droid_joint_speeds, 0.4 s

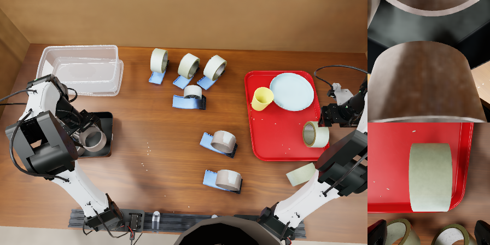R joints -34 119 110 -81 1 -36, 332 -472 160, -1 0 -100, 3 -100 0, 72. L joints 29 118 89 -85 9 -19, 270 361 98, -28 -32 -90, 76 -65 0, 80. Camera 0 13 908, 39 2 -92, 5 -100 0

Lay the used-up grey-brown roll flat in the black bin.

[0.01, 0.01, -0.10, 0.10, 0.00, 0.01, 0.22, 0.01, 0.02, -0.05, 0.07, 0.00, 0.00, 0.58]
